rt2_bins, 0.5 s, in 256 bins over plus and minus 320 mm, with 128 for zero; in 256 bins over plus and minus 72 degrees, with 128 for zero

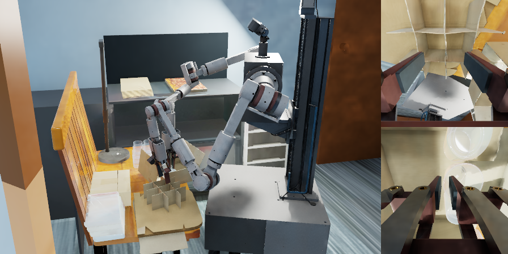R 421 95 62, 2 1 -100, 80 60 2, 12. L 402 337 126, -14 -10 -98, 61 -80 -1, 62. Camera 80 1769 897, 13 -93 -34, -99 -14 0

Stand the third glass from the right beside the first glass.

0 128 128 130 128 128 128 255 128 128 128 128 128 128 53
